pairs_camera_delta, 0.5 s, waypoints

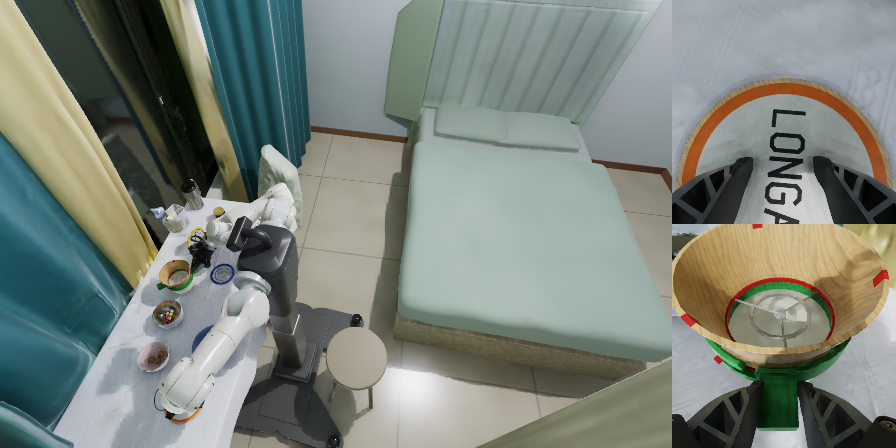R -670 213 1686, -59 74 31, -54 -65 53, 24. L -598 687 1377, -33 47 82, 41 -71 57, 43. Camera 1519, 0 -63 -78

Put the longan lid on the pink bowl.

R: position x=+0 y=+0 z=+0 grip=-24 | L: position x=-20 y=-8 z=+2 rotation rx=-0.2 ry=+0.0 rz=+0.0 grip=+1
